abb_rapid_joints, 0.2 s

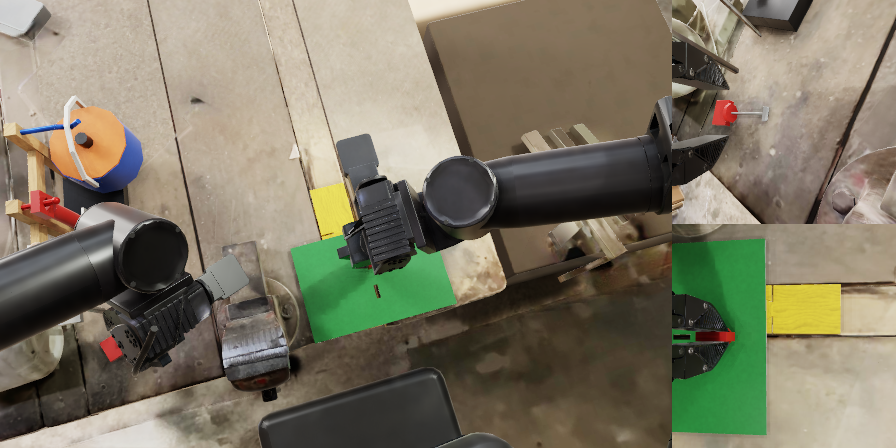R joints -93 -40 109 -116 -163 11 -71, 353 -77 33, 1 0 -100, 0 -100 0, 10. L joints -108 36 -126 -109 138 85 61, 324 305 52, 6 51 -86, -92 -30 -24, 49. Camera 206 16 890, 24 -6 -97, -26 -97 0
T_ROB_R: MoveAbsJ [-92.6,-40.1,108.9,-116.0,-163.2,11.1,-70.5], vmax, fine, tool0;
T_ROB_R: g_MoveTo 9.9;
T_ROB_L: MoveAbsJ [-108.3,36.4,-126.5,-109.0,138.1,84.6,61.4], vmax, fine, tool0;
T_ROB_L: g_MoveTo 49.4;

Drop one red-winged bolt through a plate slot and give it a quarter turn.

T_ROB_R: MoveAbsJ [-92.1,-39.9,109.3,-115.7,-162.6,10.9,-70.0], vmax, fine, tool0;
T_ROB_R: g_MoveTo 0.0;
T_ROB_L: g_MoveTo 48.4;
